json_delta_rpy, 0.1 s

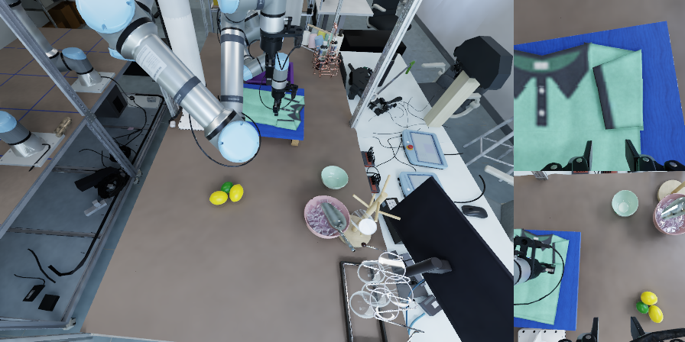R 421 -366 523, 0 0 -100, -1 -100 0, 42. L 479 -110 155, 3 0 -100, -20 -98 -1, 42. Camera 416 -1127 1000, -3 57 -82, 100 6 1

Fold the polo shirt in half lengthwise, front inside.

{"left": {"position": {"x": -2.1, "y": -2.1, "z": -1.1}, "rotation": {"roll": 0.0, "pitch": 0.1, "yaw": 0.0}, "grip": 0.48}}
